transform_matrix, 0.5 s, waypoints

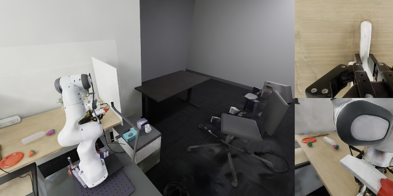R 456 -239 30, -3 -1 -100, -1 100 -1, 19. Camera -762 91 958, 68 -56 -48, -64 -77 0
matrix: -1.000 -0.006 -0.028 0.456 -0.006 1.000 -0.007 -0.239 0.028 -0.007 -1.000 0.030; gripper: 0.019

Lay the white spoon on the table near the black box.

matrix: -1.000 -0.009 0.000 0.458 -0.009 1.000 0.001 -0.242 0.000 0.001 -1.000 0.020; gripper: 0.000
